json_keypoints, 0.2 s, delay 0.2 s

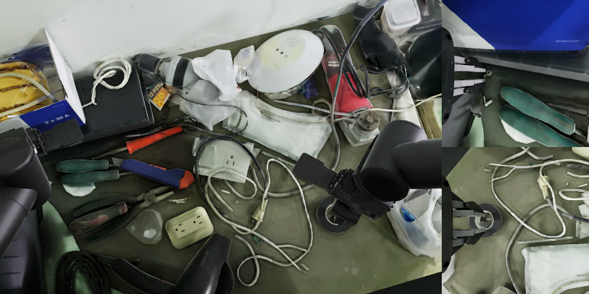R 284 -271 53, -1 0 -100, 69 -72 0, 25. L 556 355 18, 9 20 -98, -98 -18 -12, 15. Camera 180 17 1199, 25 -7 -96, -26 -96 0
{"right": {"points": [285.0, -270.9, 172.9, 269.0, -254.9, 52.9, 299.8, -287.0, 52.8]}, "left": {"points": [546.2, 331.9, 135.4, 539.3, 352.1, 16.0, 573.6, 358.6, 20.3]}}

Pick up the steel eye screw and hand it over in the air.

{"right": {"points": [285.0, -270.9, 172.9, 268.9, -254.8, 52.9, 300.0, -287.2, 52.8]}, "left": {"points": [546.2, 331.9, 134.2, 542.1, 352.5, 15.0, 571.5, 358.0, 18.8]}}
